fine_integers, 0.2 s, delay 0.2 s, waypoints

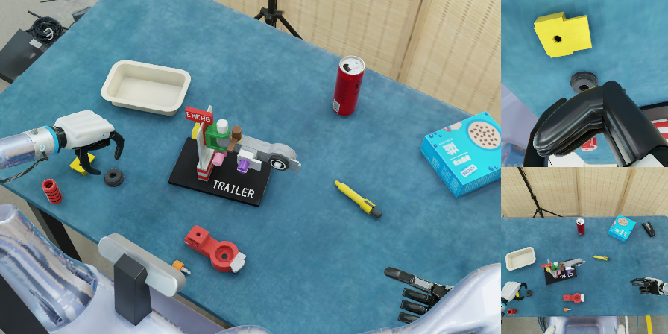R 357 -266 170, 31 95 4, 39 -8 -91, 44, tips -25 90 119, -43 124 140, -31 76 72, -48 78 65, -63 79 55. L 311 349 49, -6 -50 -86, 99 -12 0, 43, tips 11 91 120, 31 125 141, 28 79 84, 44 75 72, 59 76 62. Camera -125 -304 1135, 46 31 -83, 55 -83 0
35659,-26586,16988,-15528,-793,-5762,4421,-2537,9026,11886,-4299,12355,14028,-3062,7643,7235,-4756,7803,6515,-6267,7932,5468,31146,34926,4891,20535,18116,-5515,4342,1111,9059,12024,3092,12472,14112,2849,7910,8371,4369,7460,7237,5886,7598,6190

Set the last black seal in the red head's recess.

35670,-26563,16989,-15510,-791,-5735,5028,-2487,9112,11763,-4296,12235,14006,-3062,7643,7234,-4755,7803,6514,-6267,7932,5467,31035,34358,2865,20554,18097,-5503,5069,1108,9065,12014,3091,12380,14095,2847,7911,8366,4367,7460,7234,5883,7599,6185
